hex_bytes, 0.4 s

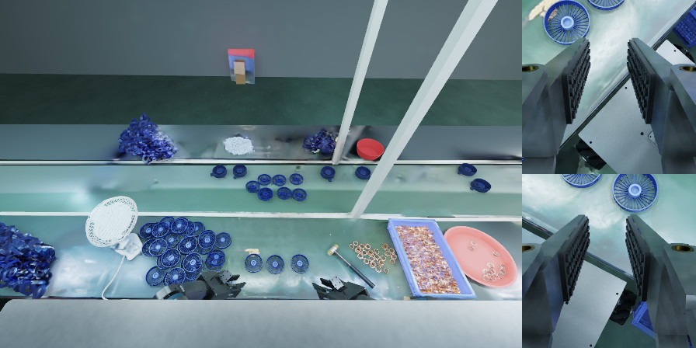R 204 864 236, -24 86 44, 89 1 46, 26. L -84 867 246, 37 87 34, 68 0 -73, 26. Base. Camera 1101, 0 75 66, 100 1 0

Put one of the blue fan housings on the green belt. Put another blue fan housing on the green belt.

800800800800800800B9D800800800800800800B958FD7EF800
